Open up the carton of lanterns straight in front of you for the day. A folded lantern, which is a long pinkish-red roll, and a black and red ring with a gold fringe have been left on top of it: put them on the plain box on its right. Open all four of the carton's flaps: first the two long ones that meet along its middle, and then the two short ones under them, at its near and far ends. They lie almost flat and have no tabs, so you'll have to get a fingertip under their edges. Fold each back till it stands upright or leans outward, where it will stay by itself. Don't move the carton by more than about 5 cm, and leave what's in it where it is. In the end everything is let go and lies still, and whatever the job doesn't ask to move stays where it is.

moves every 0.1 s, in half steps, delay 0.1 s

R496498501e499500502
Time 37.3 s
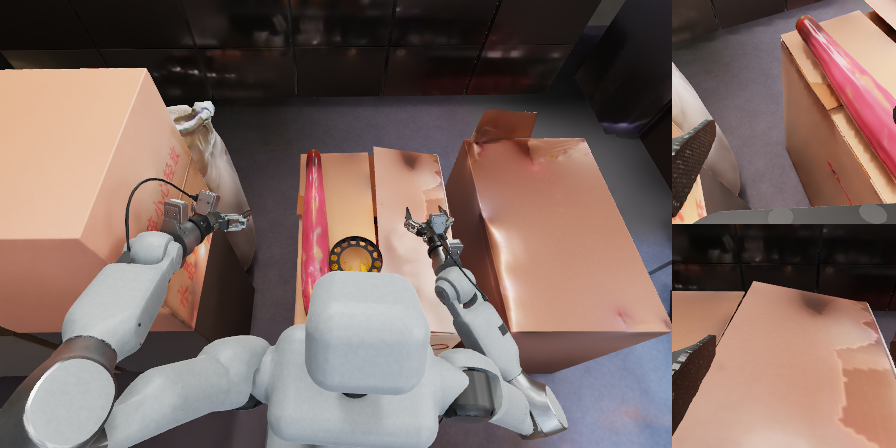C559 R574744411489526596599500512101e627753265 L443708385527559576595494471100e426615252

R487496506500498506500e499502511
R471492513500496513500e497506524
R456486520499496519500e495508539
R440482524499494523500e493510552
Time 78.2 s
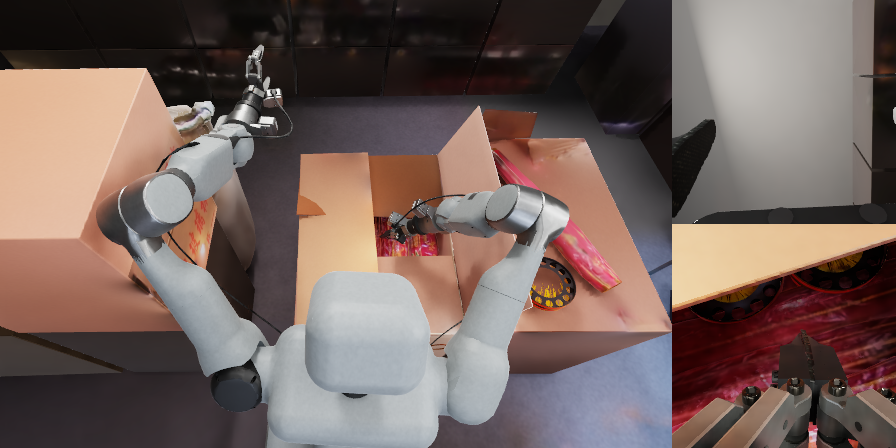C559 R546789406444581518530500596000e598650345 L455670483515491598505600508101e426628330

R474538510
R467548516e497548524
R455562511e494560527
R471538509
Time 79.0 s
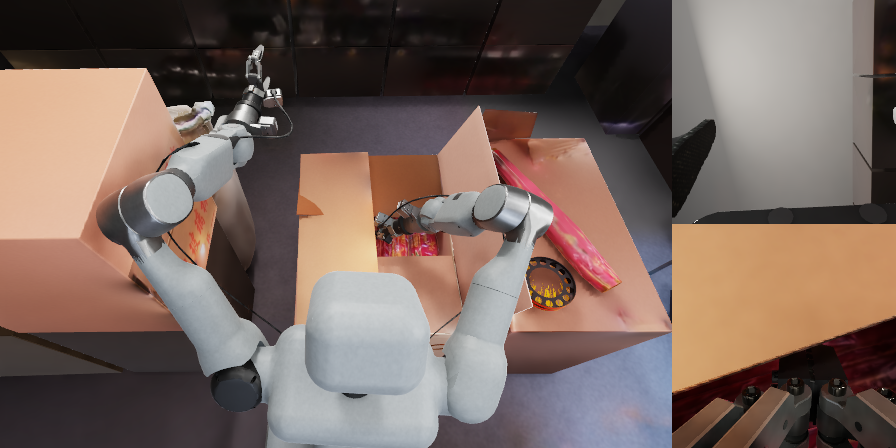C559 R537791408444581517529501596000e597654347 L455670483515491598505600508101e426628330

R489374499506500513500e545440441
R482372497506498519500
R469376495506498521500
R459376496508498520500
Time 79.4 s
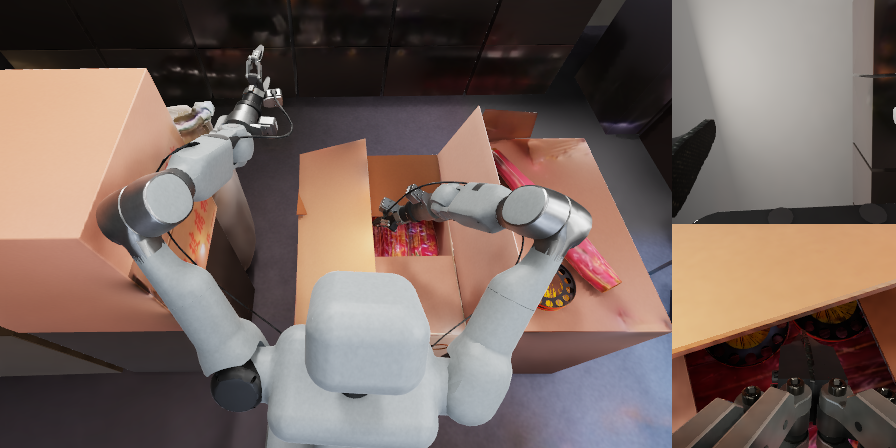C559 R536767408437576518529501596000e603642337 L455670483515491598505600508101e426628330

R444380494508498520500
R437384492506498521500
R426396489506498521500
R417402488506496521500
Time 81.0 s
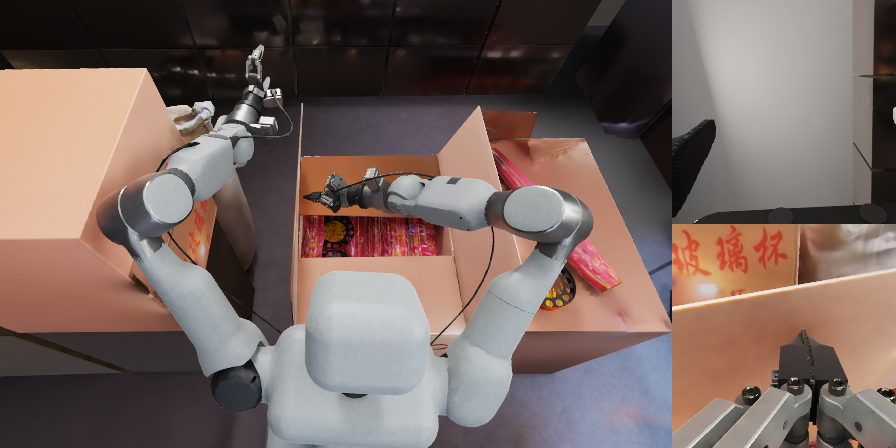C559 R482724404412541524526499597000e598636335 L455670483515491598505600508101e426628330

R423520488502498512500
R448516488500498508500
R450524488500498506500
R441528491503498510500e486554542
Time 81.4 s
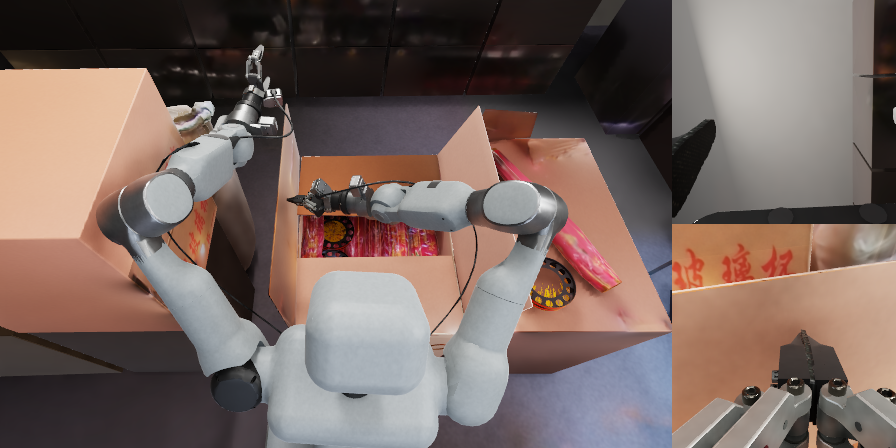C559 R470727403410535525526498597000e592641341 L455670483515491598505600508101e426628330

R434536489501498510500e488570550
R453528491498498509500
R513482494
R566442497
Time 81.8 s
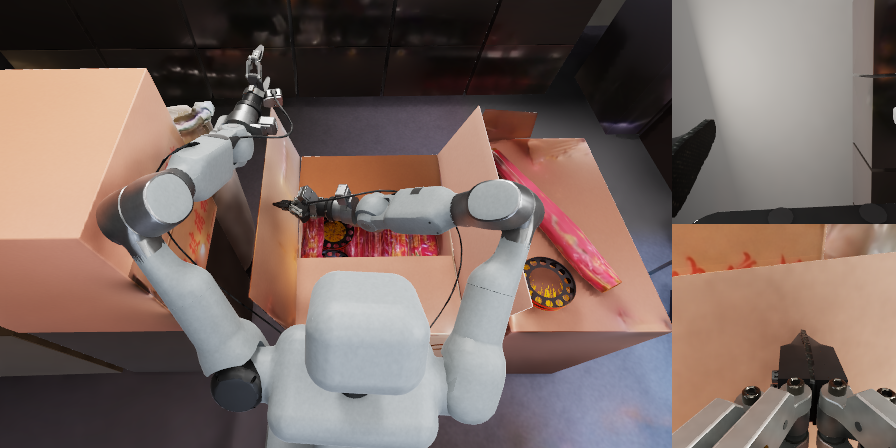C559 R461731401407529524525499597000e591649347 L455670483515491598505600508101e426628330

R557446508e562482464
R520480504e528500487
R498500494
hold
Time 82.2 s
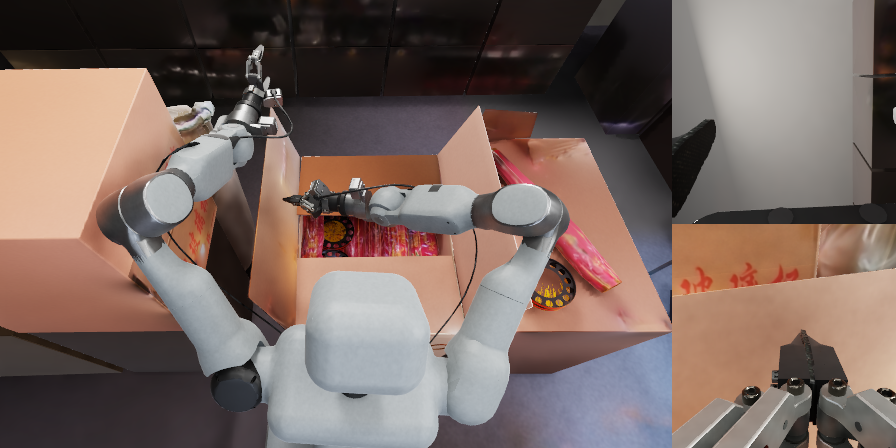C559 R468724401407529524525498597000e599646342 L455670483515491598505600508101e426628330

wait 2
R533520519496512495500e512496492
R623576561488538481500e537484470
R742636588476566463500e566472442
R681598554482546474500e549480456
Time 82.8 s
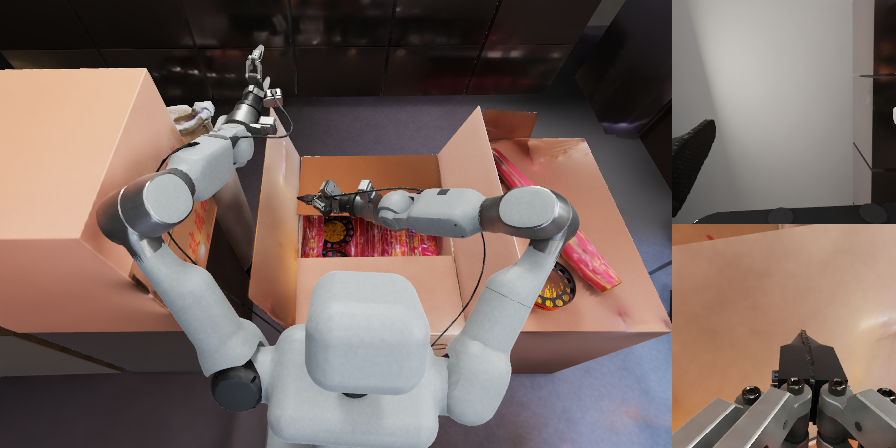C559 R485734409416539538542501591000e603645339 L455670483515491598505600508101e426628330

R714604523479552473500e555482446
R785636497470570463500e568480427
R717602487478552475500e553488446
R658576455480536483500e537492455
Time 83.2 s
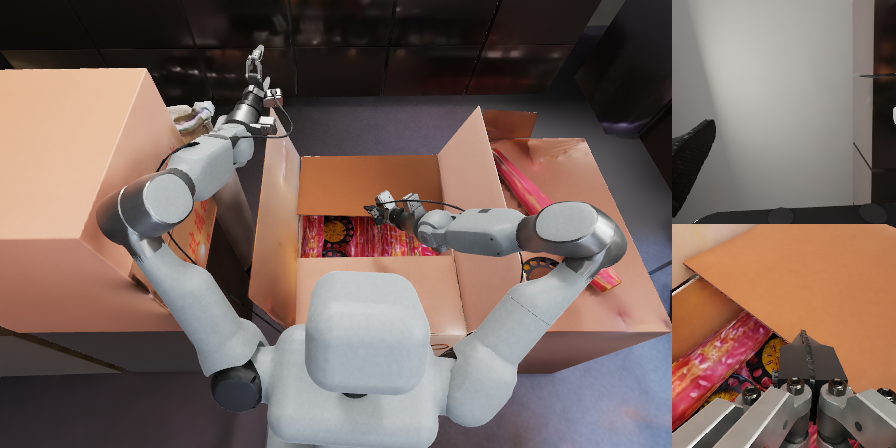C559 R535758414449563559576501565000e616641328 L455670483515491598505600508101e426628330

R630558459483532484500e530494462
R586538472489520491500e520498475
R512504492
R501496502
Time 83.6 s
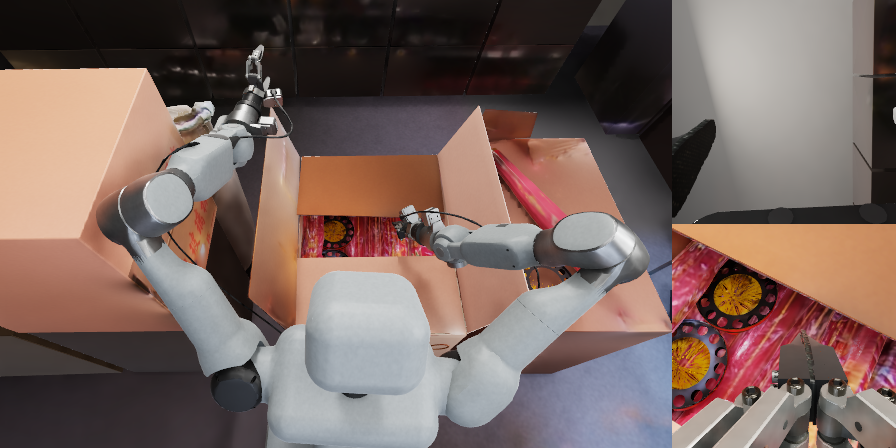C559 R555767407464572560586500551000e620641322 L455670483515491598505600508101e426628330

hold
hold
R493524512
R486552523
R487568525
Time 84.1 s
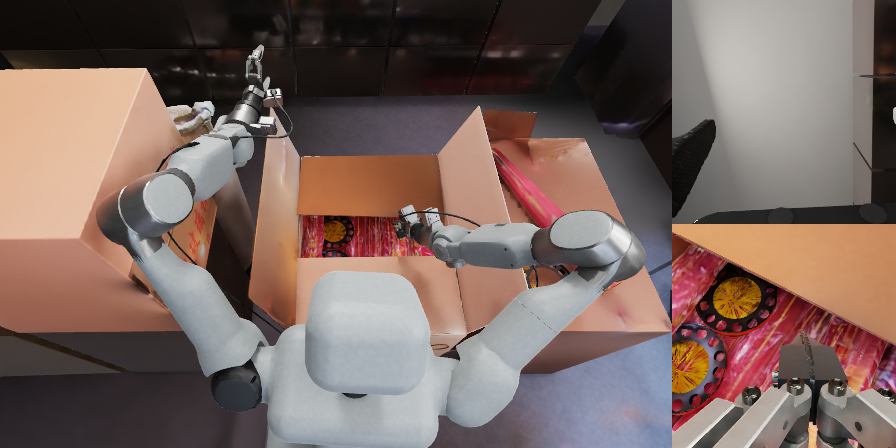C559 R554770409464571560586500551000e619642325 L455670483515491598505600508101e426628330

R484566530
R481564535
R481560535
R481558539
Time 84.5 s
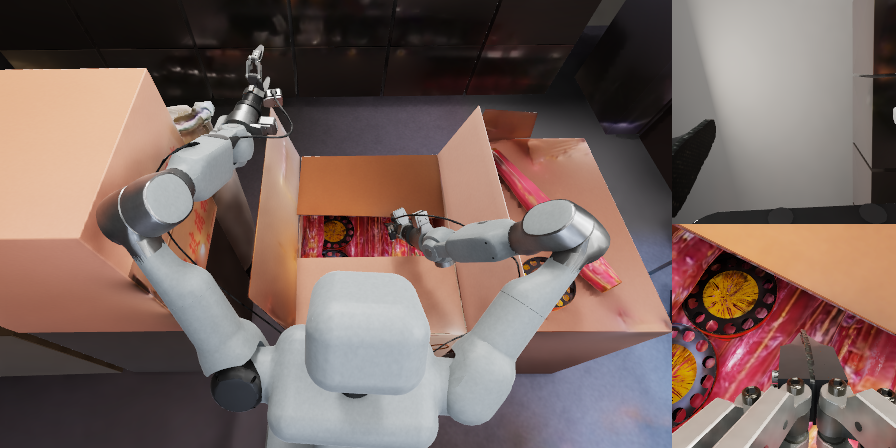C559 R550782414464571560586500552000e615652336 L455670483515491598505600508101e426628330

R478556546
R477552547
R477552547
R477552547
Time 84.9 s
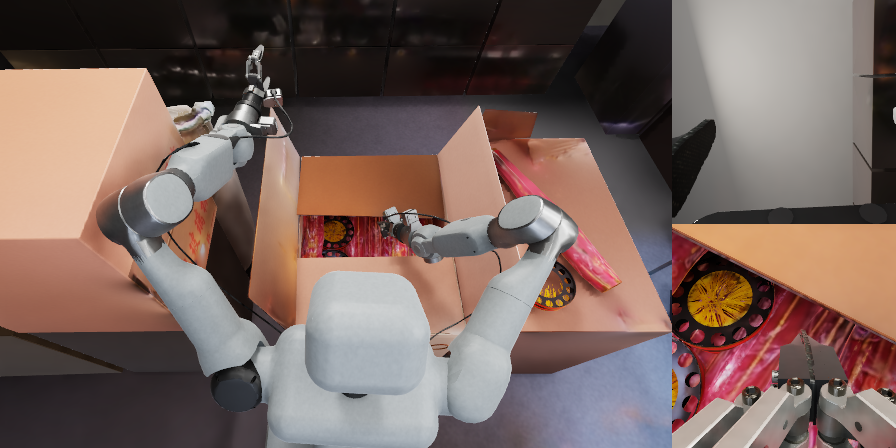C559 R546793422464572560586500552000e609661345 L455670483515491598505600508101e426628330

R478550544
R487482527
R497414511
R500370513505502503500
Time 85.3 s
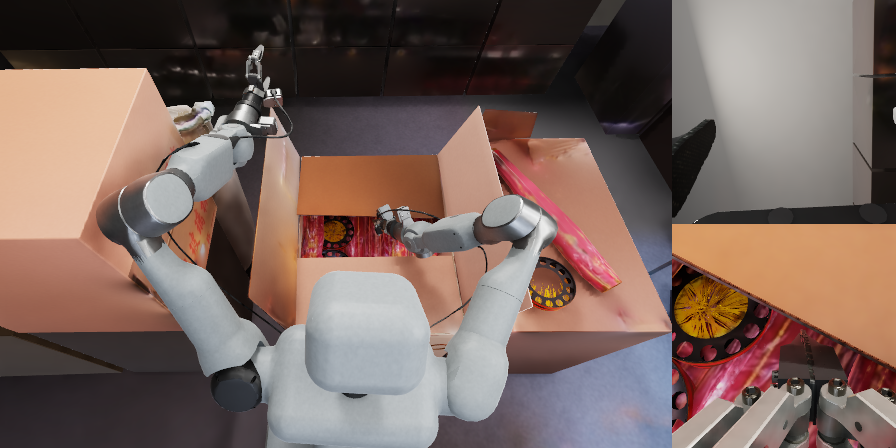C559 R543796428465573559586500552000e605665348 L455670483515491598505600508101e426628330

R501364516509504503500
R503364524514504504500
R505364532516504506500
R508368541517506507500
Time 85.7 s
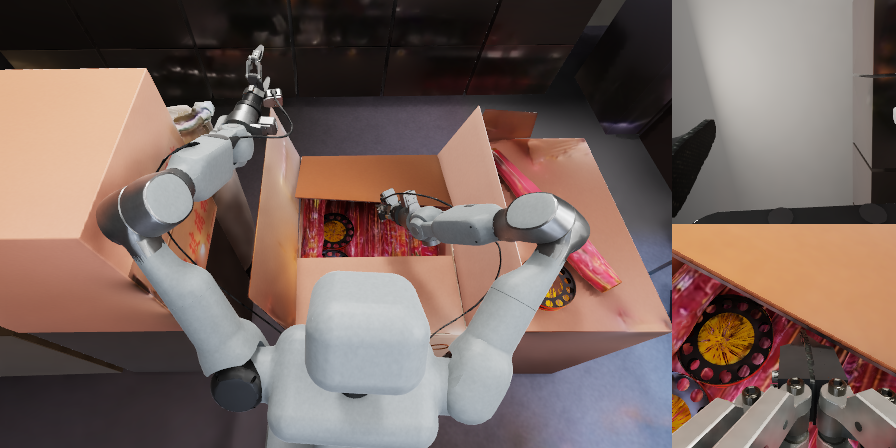C559 R543773429464569562586499550000e609651339 L455670483515491598505600508101e426628330

R508368554517508507500
R510374568517508507500
R511374578519506507500
R513380592519508507500
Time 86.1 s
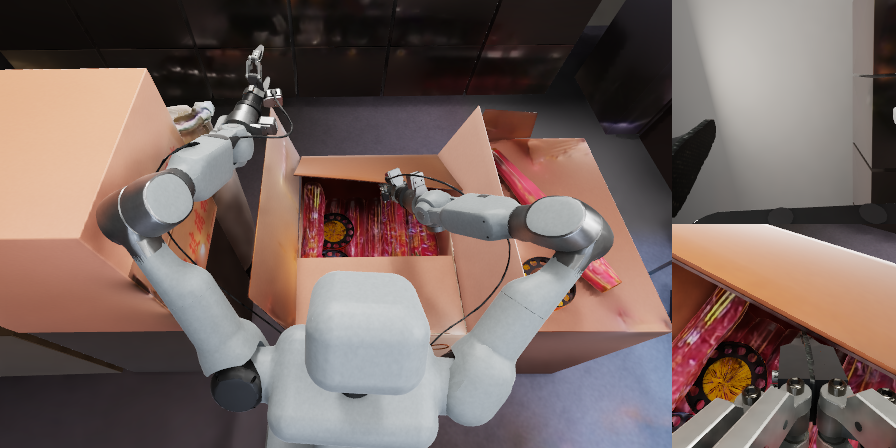C559 R543751437463562569588499548000e612643332 L455670483515491598505600508101e426628330

R516386602519508507500
R518400614518508505500
R522410621518510505500
R523434610516510504500
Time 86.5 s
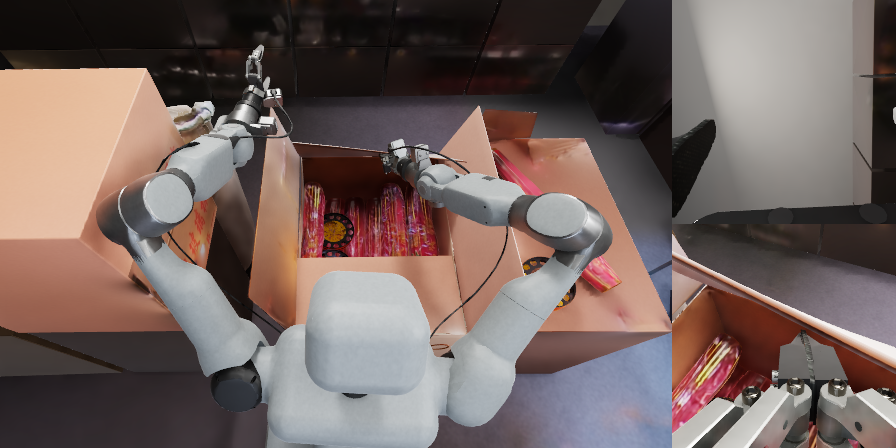C559 R542733455462554575589499546000e610642333 L455670483515491598505600508101e426628330

R525456597512510505500
R527468588509510503500
R528482565507508502500
R530492564506508500500
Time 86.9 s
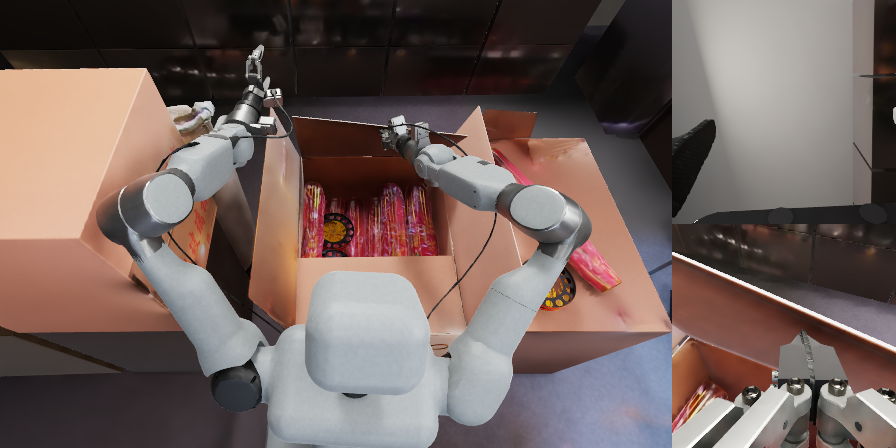C559 R542725471462547580590499543000e605646339 L455670483515491598505600508101e426628330

R531496576509510502500
R532498586509510502500
R534506563504508501500
R534516563504508501500
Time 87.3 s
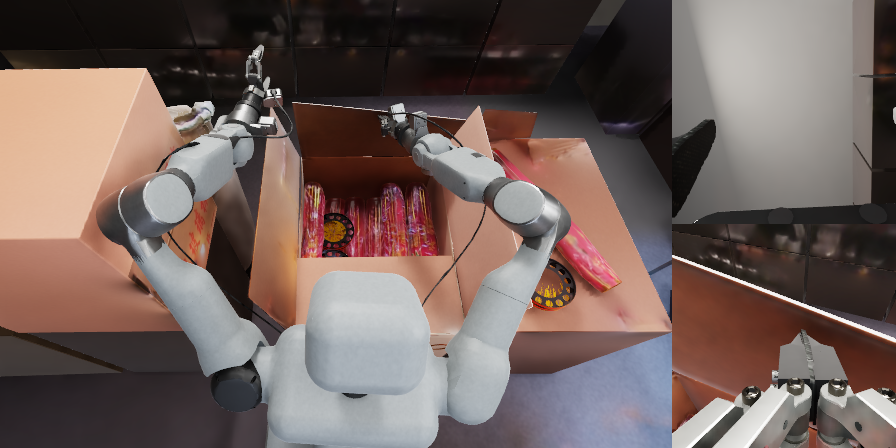C559 R541721484462541583591499542000e600651345 L455670483515491598505600508101e426628330

R532524572504510501500
R531528581504510501500
R531530555502508499500
R533540553502508499500
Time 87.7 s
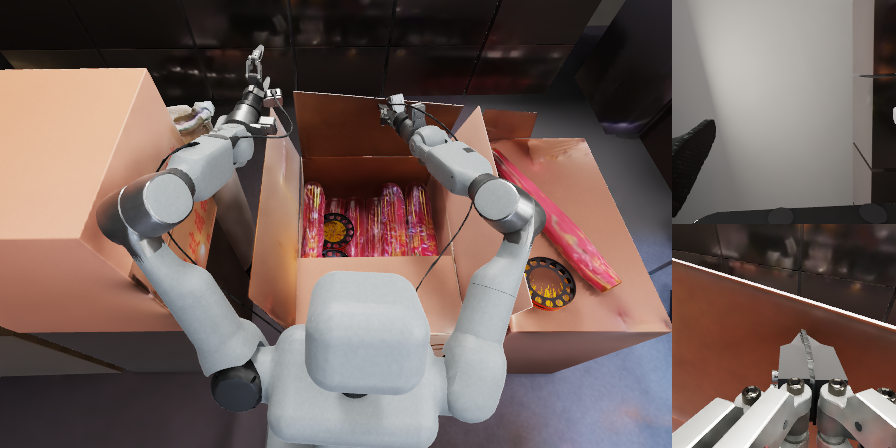C559 R542722496463536586592499540000e594660351 L455670483515491598505600508101e426628330

R527546563504508501500
R527550569504508501500
R528550550500508500500
R529512485496506499540e533496490
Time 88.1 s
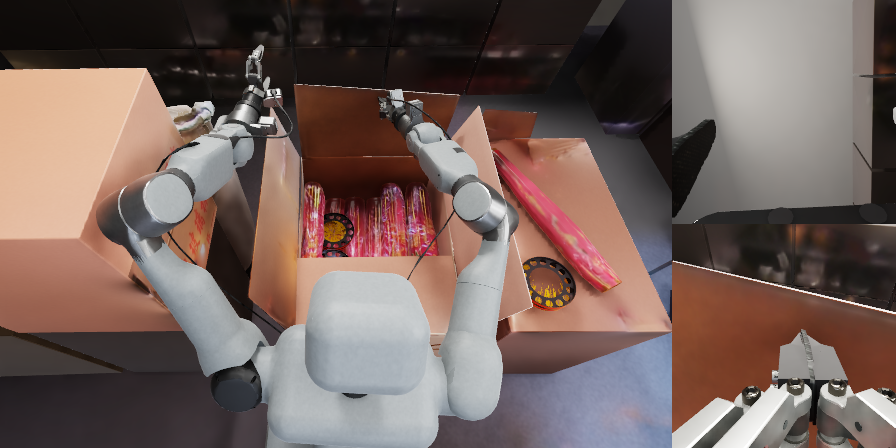C559 R543724508465530589593498537000e589669356 L455670483515491598505600508101e426628330

R527470431496504499540e577430458
R507454446499500502540
R481474479501496502540
R488508493498498501540
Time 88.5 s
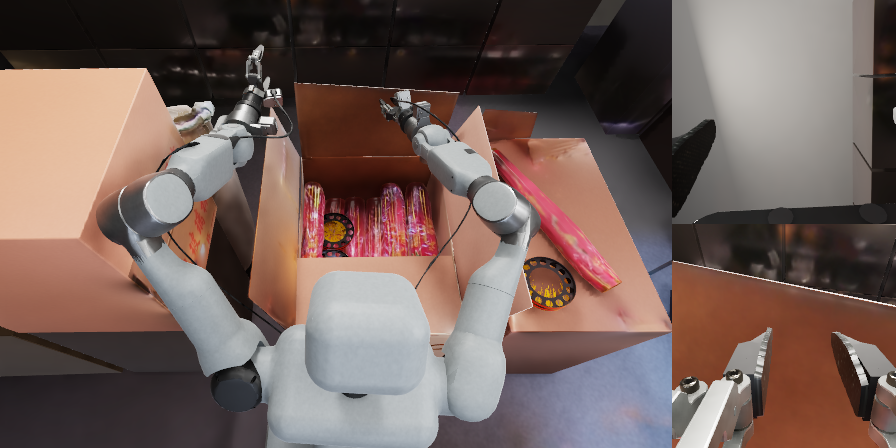C559 R548721501467532589594499535044e596664352 L455670483515491598505600508101e426628330

R499506498500500500540
R502502499500500500535
R502502499500500500522
R502502499500500500511
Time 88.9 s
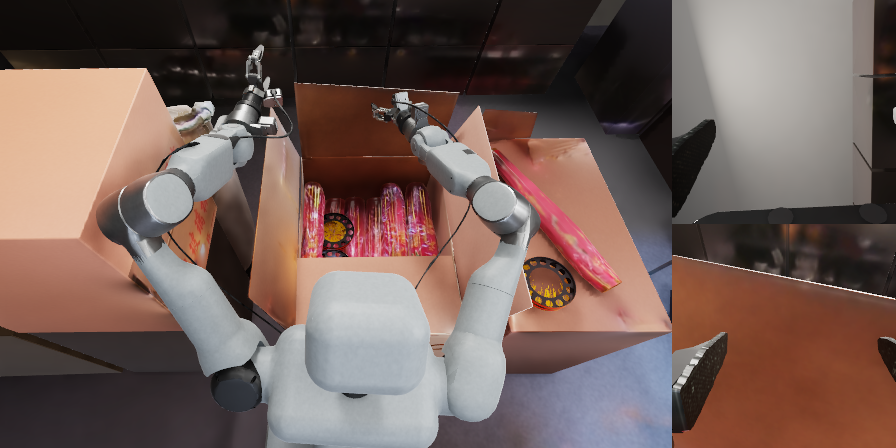C559 R546721501467532589593499536094e596664352 L455670483515491598505600508101e426628330

hold
hold
hold
R493506496498498499500e498500501
R471520481495488497500e500500500
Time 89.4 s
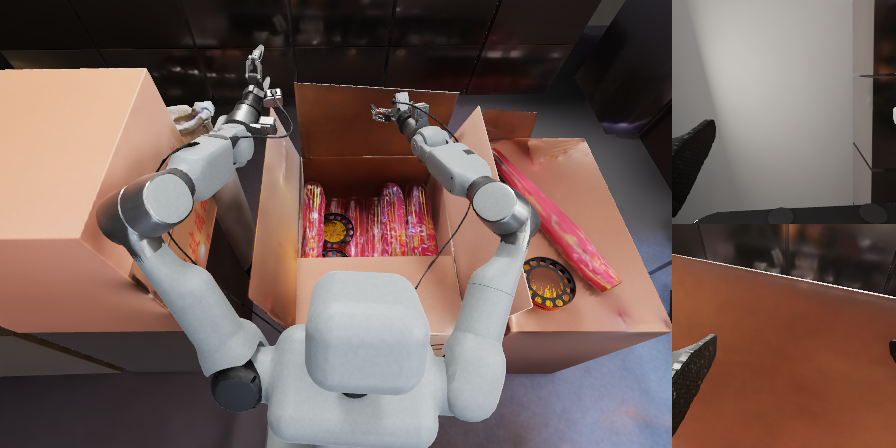C559 R547722501467532589593499536100e596664352 L455670483515491598505600508101e426628330

R440540460489476497500e500502500
R416564436482466497500e501504502
R399578409479458498500e502506501
R391588380474452497500e504506501
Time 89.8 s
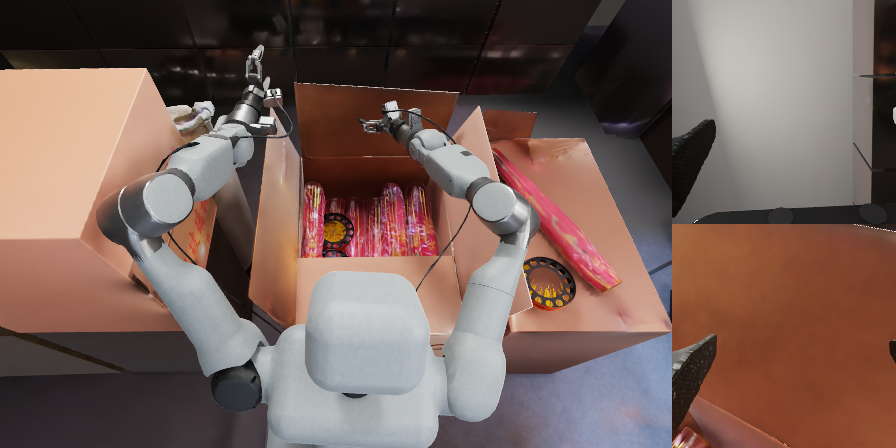C559 R533731491451540577585501553100e596664352 L455670483515491598505600508101e426628330

R391596353468446497500e504506501
R396592329465444500500e504508501
R410584312463444501500e504508501
R427574294459442502500e504508501
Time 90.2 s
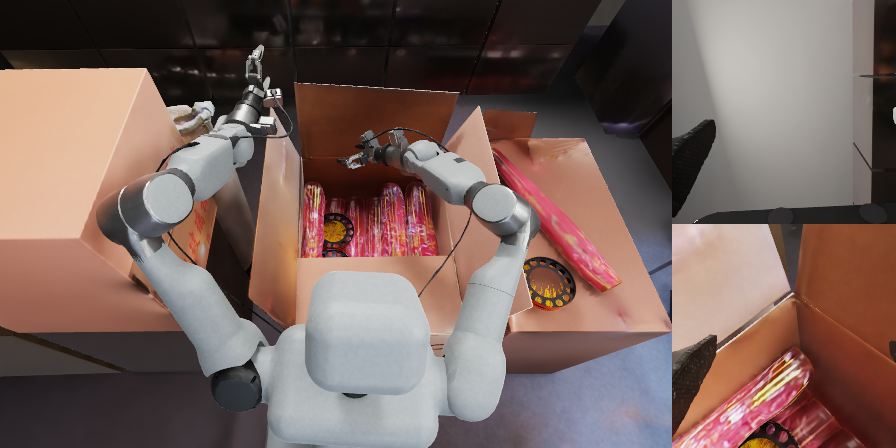C559 R512749459428555542558516580100e597666352 L455670483515491598505600508101e426628330

R445558291457444503500e502508501
R466542297457450503500e504508501
R481526307459454502500e504508501
R495510324461458503500e504508501
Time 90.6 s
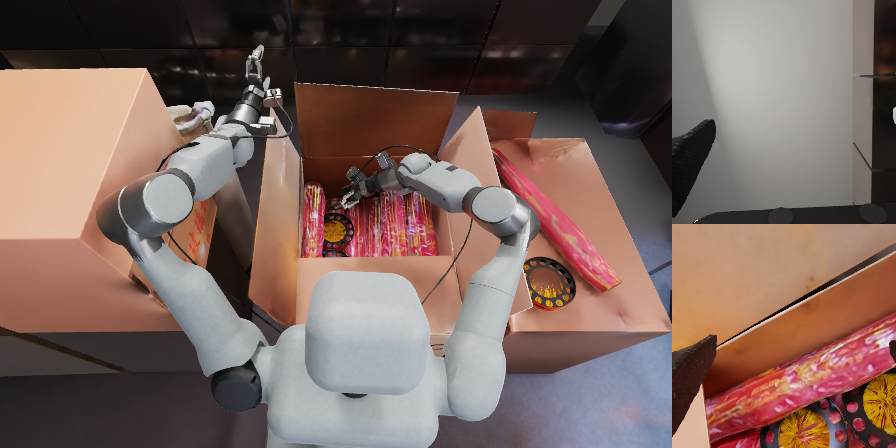C559 R502760417420559493524542587100e598667353 L455670483515491598505600508101e426628330

R503498351465466502500e502506501
R506492383471474502500e502504501
R508490414478480503500e501504502
R506494450485488500500e501504502
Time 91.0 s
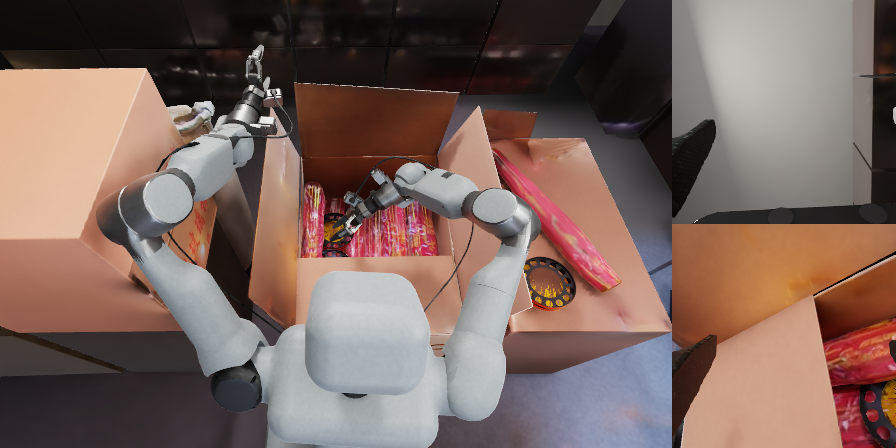C559 R503760388424552462503562578100e599668353 L455670483515491598505600508101e426628330

R502498480494496500500e500502500
R499498496
hold
hold
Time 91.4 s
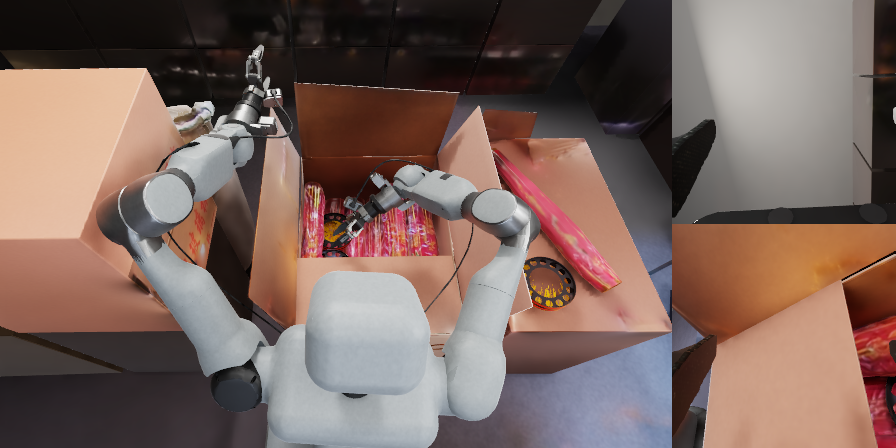C559 R503759383425550457500565576100e599669353 L455670483515491598505600508101e426628330

hold
R498528494
R498558488
R501568483
R496562474
R490560467
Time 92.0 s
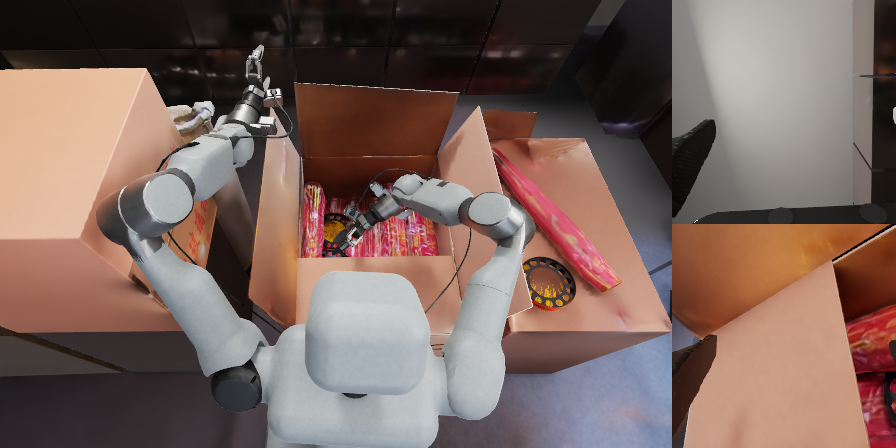C559 R503769381425550457501565576100e599674354 L455670483515491598505600508101e426628330

R491554463
R491550455e513530500
R486550452e514530498
R483542451
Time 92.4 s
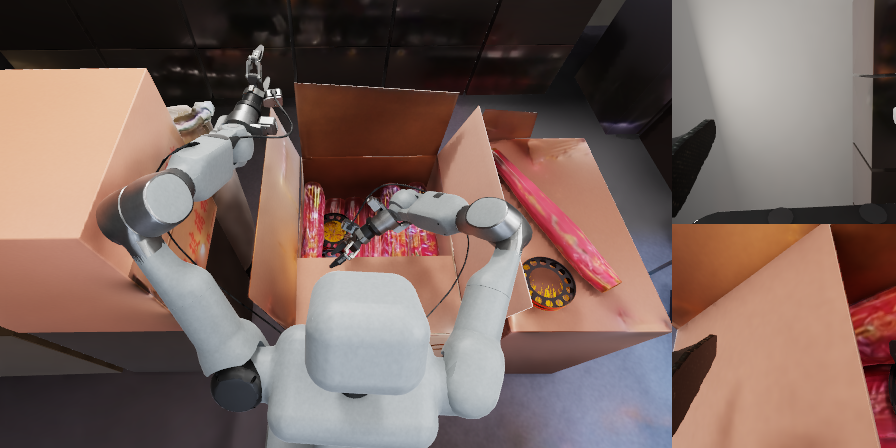C559 R502780374425551458501565576100e600678354 L455670483515491598505600508101e426628330

R488474468500496500500
R496408487
R492372494506490500500
R489372485507484502500
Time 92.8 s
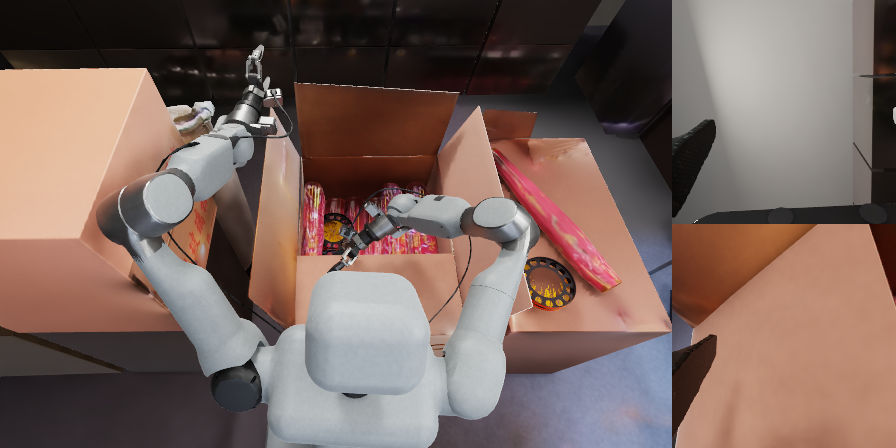C559 R500774369427551456500565576100e602674352 L455670483515491598505600508101e426628330

R484374469507480502500
R483378459507480502500
R484380446507480502490
R485386438507480502490
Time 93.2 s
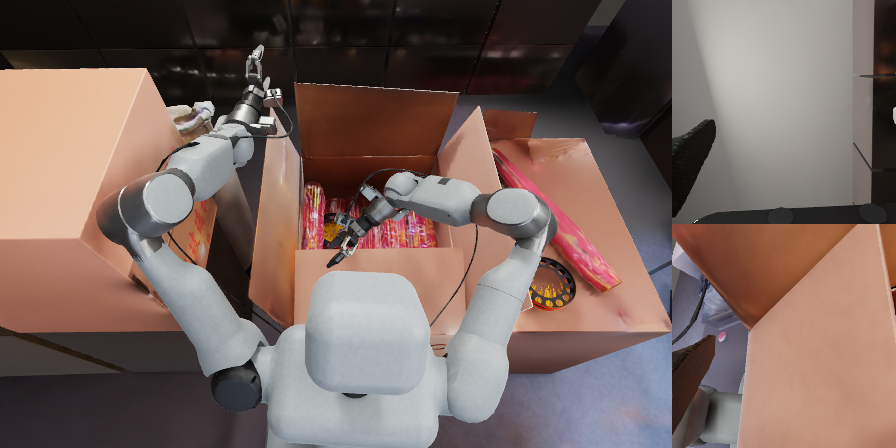C559 R499750364432554450491562578100e603659347 L455670483515491598505600508101e426628330

R487392422504478501476
R486400412504478501480
R485414402506478500469
R485424394506480500478
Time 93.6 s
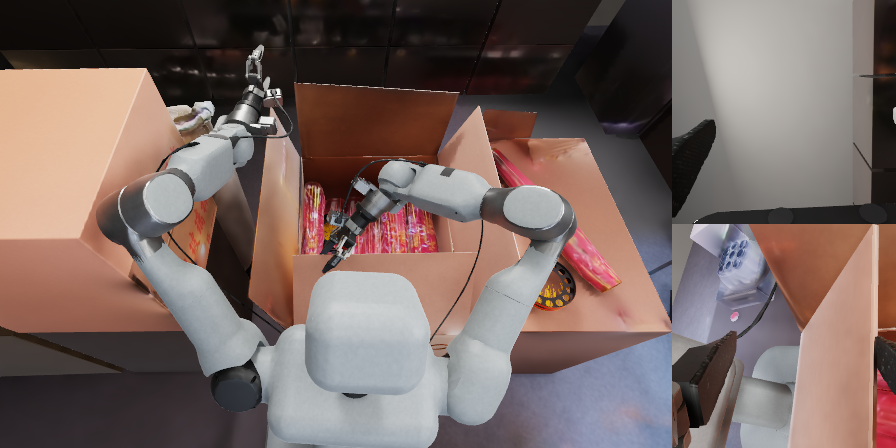C559 R497731350439556443481559579076e603646340 L455670483515491598505600508101e426628330

R487444402504482501469e490440459
R489462414504484501478e485448465
R491474421504486499486
R493482443502490499500
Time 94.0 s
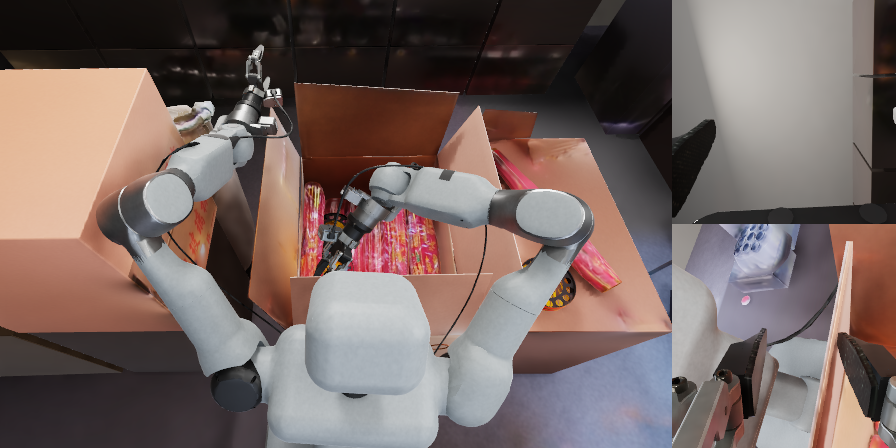C559 R495721334445558439472556578044e602636333 L455670483515491598505600508101e426628330

R490488440502490499486
R489492430502490499487
R490492419502486499490e480466477
R494494439502490499500e479470479
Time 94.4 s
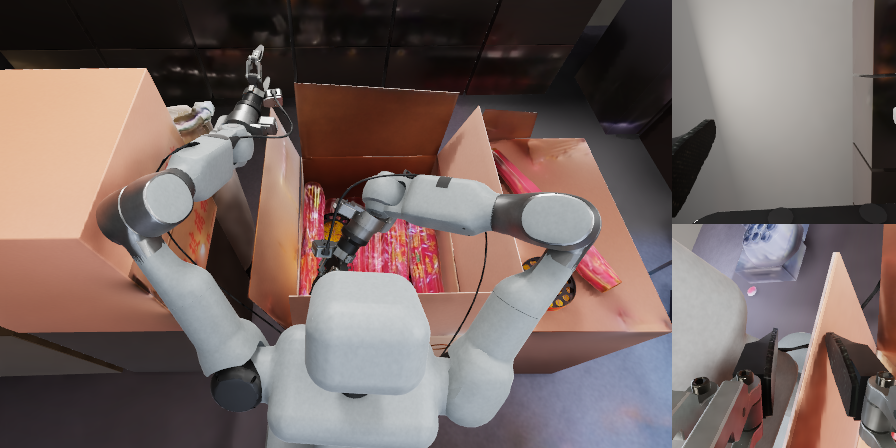C559 R493719322449559437467554577031e601632330 L455670483515491598505600508101e426628330

R496498451504492499500
R495500456502492499500
R495500456502492499500
R495502464
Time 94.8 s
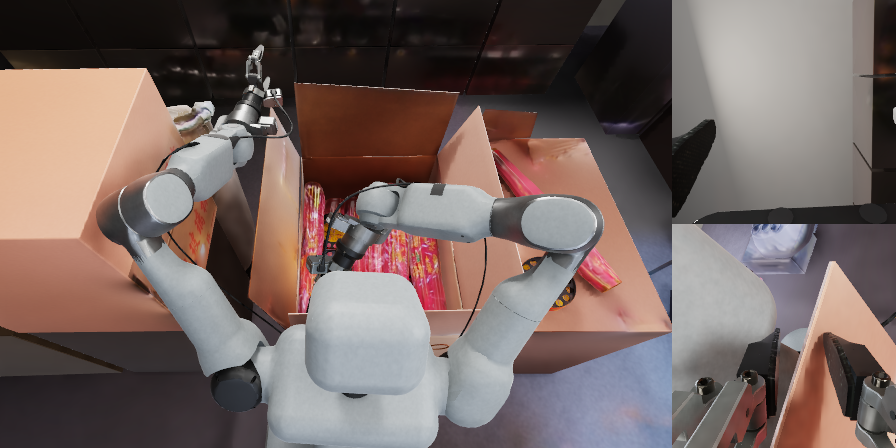C559 R492718313453560435463553576029e599628327 L455670483515491598505600508101e426628330

R497500470502496499500
R499500475
R497500478500496500500
R498500480500494500500
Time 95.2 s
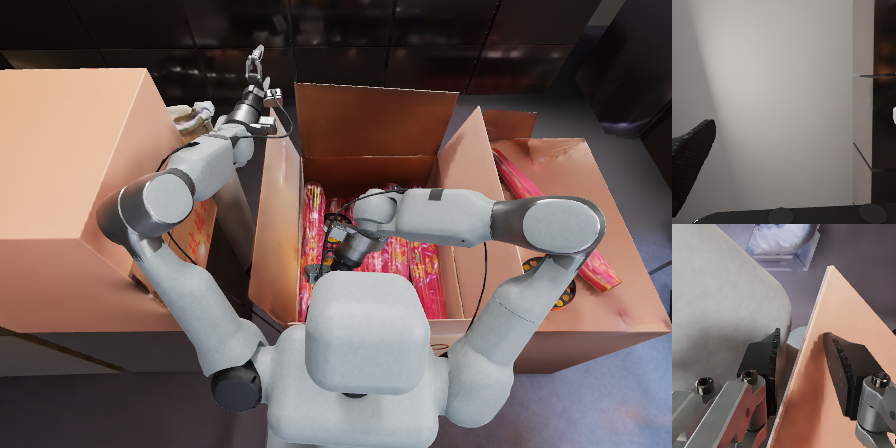C559 R491719308454561435462553576029e598627326 L455670483515491598505600508101e426628330

R498500480
R498498480
R497498484
R499498490
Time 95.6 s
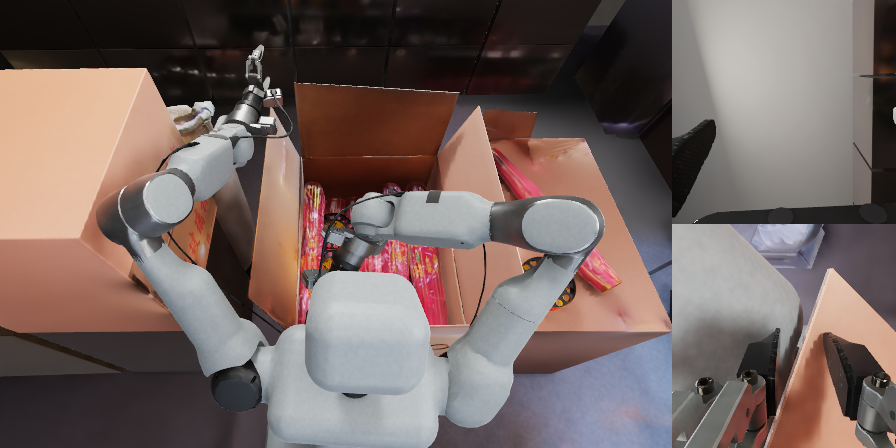C559 R491719305455561434461553575029e598627326 L455670483515491598505600508101e426628330

R498498494
R499498496
R499498496
R499498496
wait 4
R513486521
R524472545
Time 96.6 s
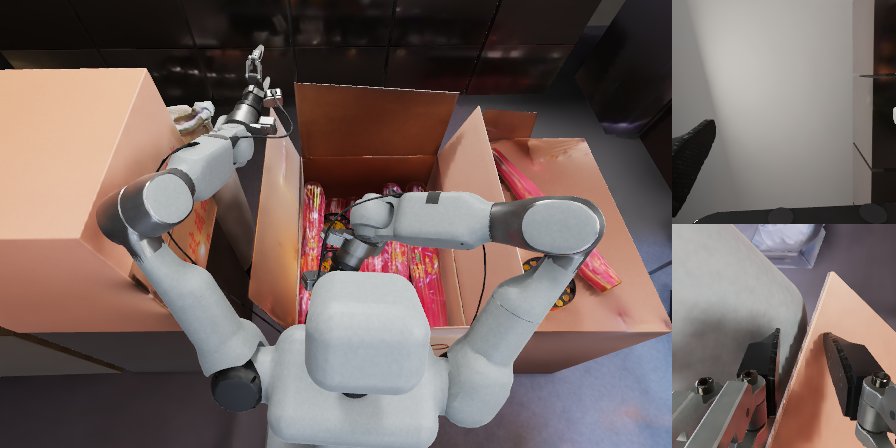C559 R491718305456560434460553575029e598627325 L455670483515491598505600508101e426628330

R525470563
R518478553
R514486546502502501540
R513490542502502499540
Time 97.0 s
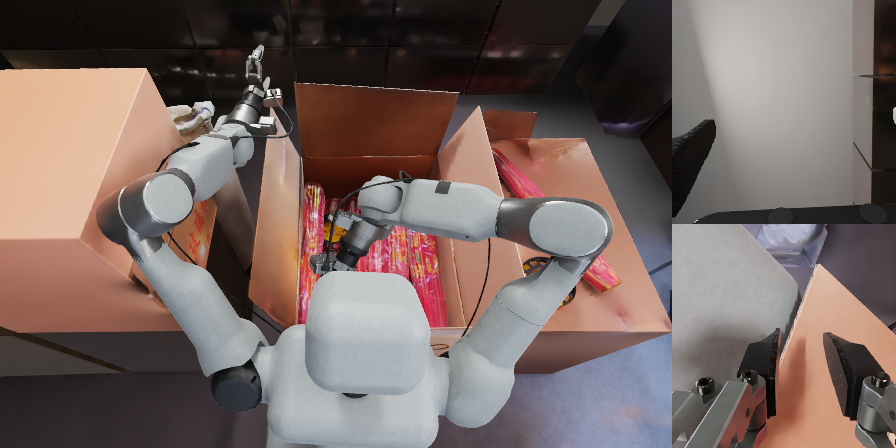C559 R496713313456560433459553574034e600627324 L455670483515491598505600508101e426628330

R510492539502502499540e498498499
R510496533502502499540
R509498529502502499531
R506498525502502499519
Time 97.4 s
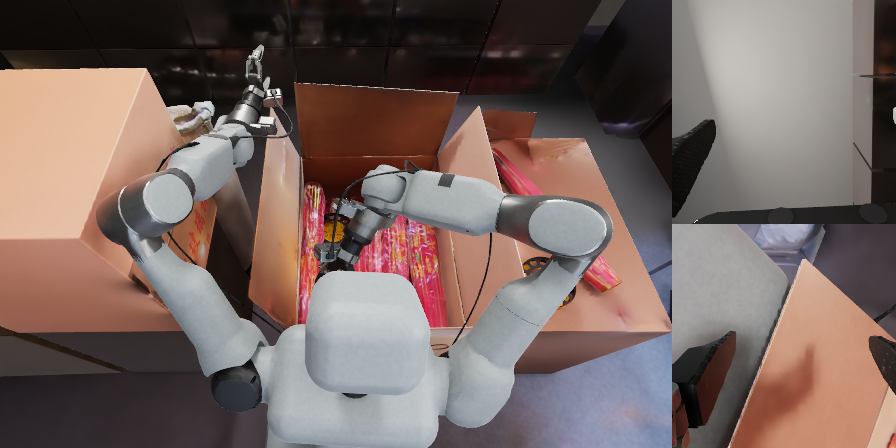C559 R498711318456560433459553574087e600627324 L455670483515491598505600508101e426628330

R504498522500502500507
R506498521
R506500521
R506500519
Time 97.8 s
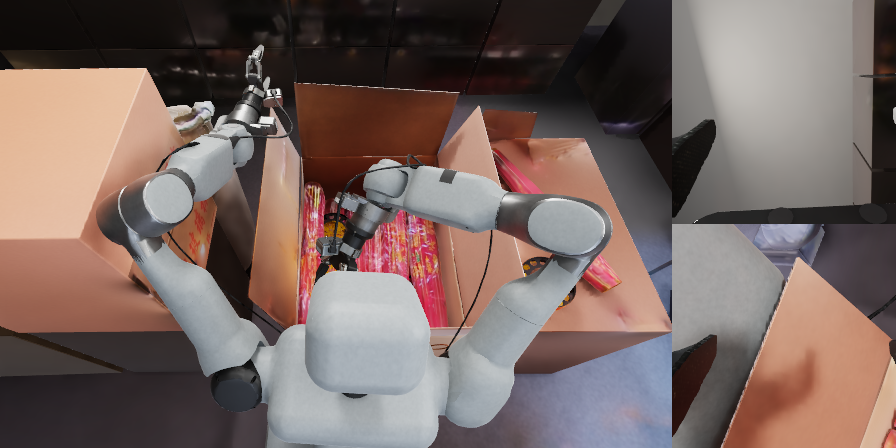C559 R499710321456560433459553574100e600627325 L455670483515491598505600508101e426628330

R504502513
R503504510
R502504508
R502504506
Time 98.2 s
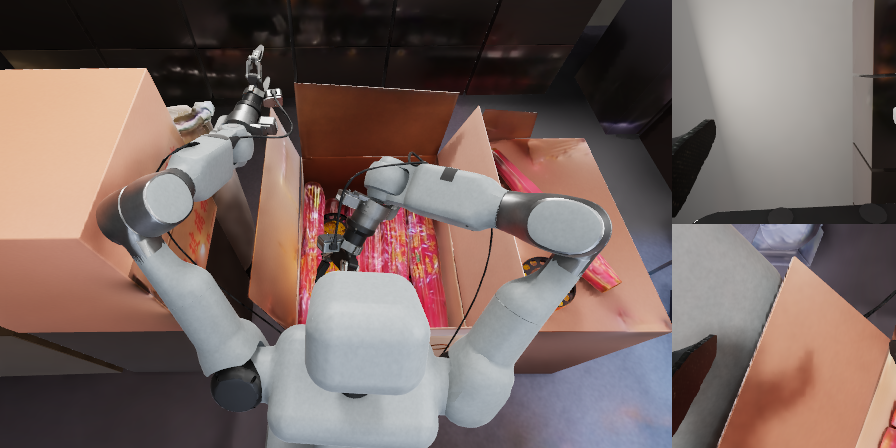C559 R499709322456560433459553575100e600627325 L455670483515491598505600508101e426628330

R501502504
hold
hold
hold
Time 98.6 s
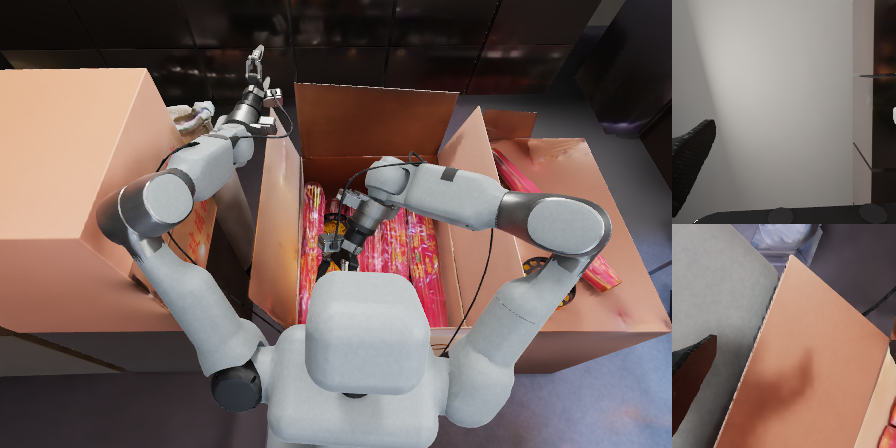C559 R499710323456560434460553575100e600628325 L455670483515491598505600508101e426628330

hold
hold
hold
hold
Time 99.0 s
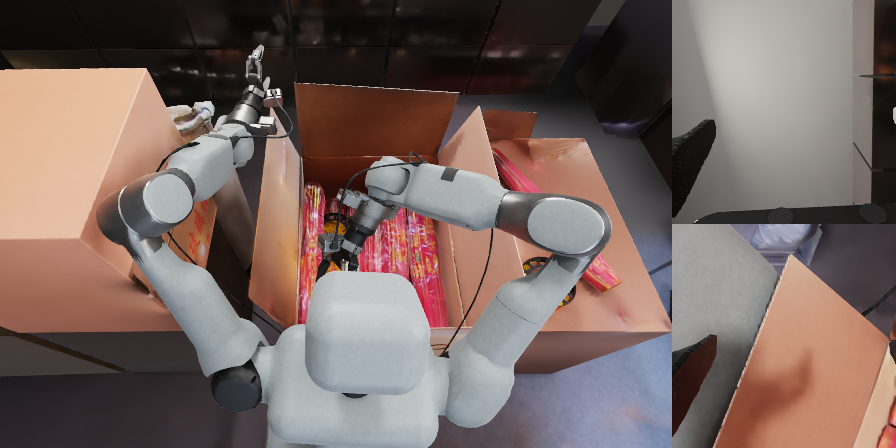C559 R499710323456560434460553575100e601628325 L455670483515491598505600508101e426628330

hold
hold
hold
hold
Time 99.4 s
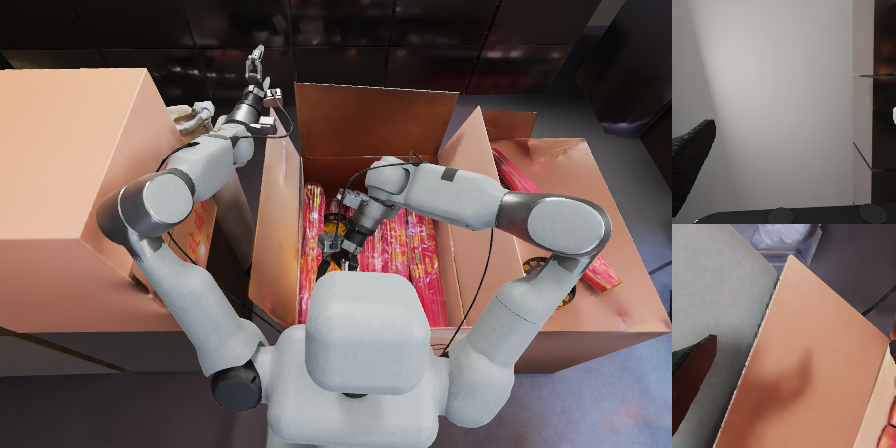C559 R499710323456560434460553575100e601628325 L455670483515491598505600508101e426628330

done
